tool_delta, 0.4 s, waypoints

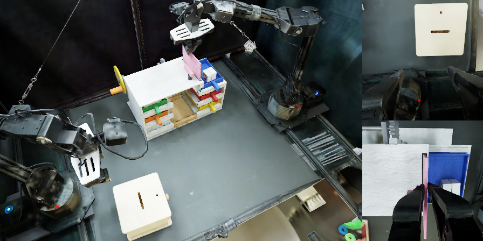R 27 600 759, -12 97 21, 88 1 48, 3. L -204 612 296, 24 97 11, 38 1 -92, 68. Camera 889, 0 80 59, 100 0 0

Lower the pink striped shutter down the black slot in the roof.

R497502507501507500497 L501500500500500500501
